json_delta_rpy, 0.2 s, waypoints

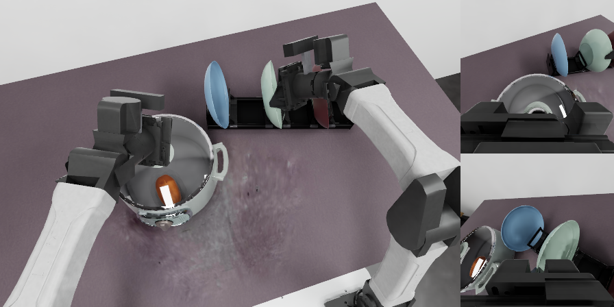R 511 -236 163, 61 47 -63, 34 -88 -33, 3. L 458 76 187, 61 -30 -74, -44 -90 0, 45. Camera 140 -1 776, 40 -13 -91, -30 -95 0

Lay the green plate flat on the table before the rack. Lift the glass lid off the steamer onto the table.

{"right": {"position": {"x": -6.4, "y": 17.6, "z": 61.9}, "rotation": {"roll": 0.2, "pitch": -1.1, "yaw": 0.8}, "grip": 0.00}, "left": {"position": {"x": -0.7, "y": 0.1, "z": 35.9}, "rotation": {"roll": -0.2, "pitch": -0.1, "yaw": 0.7}, "grip": 0.00}}
